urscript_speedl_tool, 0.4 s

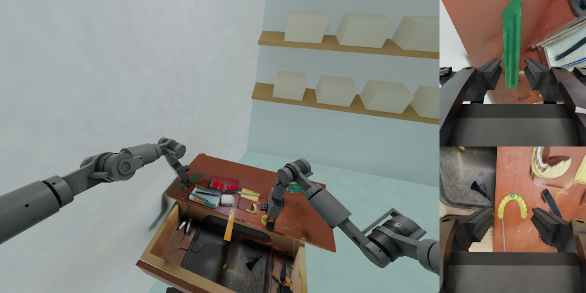R 222 881 400, 0 100 0, 18 0 98, 64. L -195 881 612, 11 98 13, 65 3 -76, 39. Base. Camera 1084, 0 70 71, 100 1 0

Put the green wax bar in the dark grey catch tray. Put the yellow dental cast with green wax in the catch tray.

speedl(in_tool([-0.004, -0.002, 0.006, 0.02, -0.01, 0.00]), a=5) # right
rq_move(65) # right
speedl(in_tool([-0.005, 0.002, 0.005, 0.00, 0.00, 0.00]), a=5) # left
rq_move(149) # left
set_base([0.000, 0.000, 0.000])
